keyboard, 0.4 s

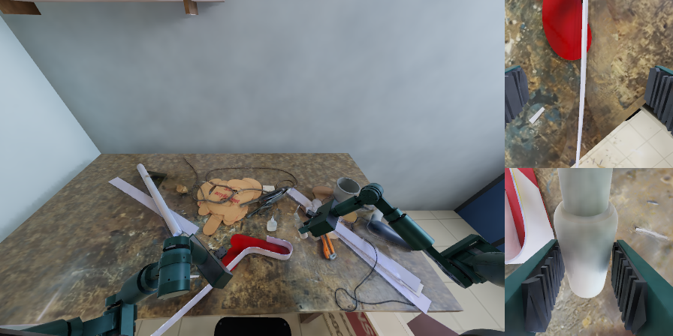R 224 679 381, -50 86 12, 57 22 79, 32. L -112 641 213, 16 97 18, 73 1 -68, 80. Base. Camera 775, 0 66 75, 100 0 0

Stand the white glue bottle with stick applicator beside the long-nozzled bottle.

R> a15 f4 w16 i15 q12 j16 x6
